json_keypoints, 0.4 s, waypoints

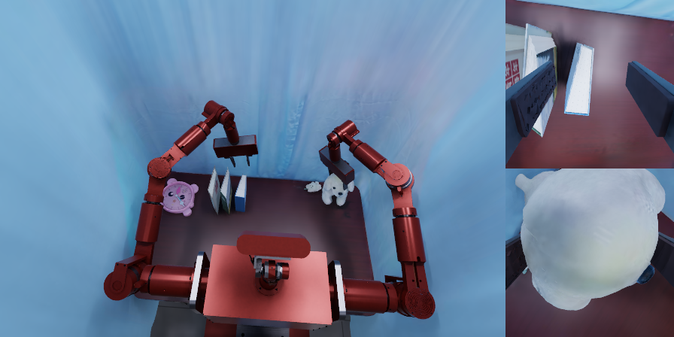R 507 -313 192, 2 -32 -95, -83 -54 16, 85. L 512 120 271, 10 -12 -99, 9 -99 13, 55. Camera -140 38 1222, 55 3 -83, 7 -100 1
{"right": {"points": [503.6, -273.9, 305.4, 549.7, -284.6, 183.4, 463.3, -341.1, 200.6]}, "left": {"points": [500.8, 135.1, 389.1, 515.7, 83.3, 275.5, 509.0, 157.3, 265.6]}}

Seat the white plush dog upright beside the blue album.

{"right": {"points": [504.3, -275.5, 372.0, 548.1, -287.2, 250.5, 467.2, -340.7, 266.2]}, "left": {"points": [500.9, 135.2, 389.3, 515.7, 83.6, 275.7, 509.2, 157.0, 265.8]}}
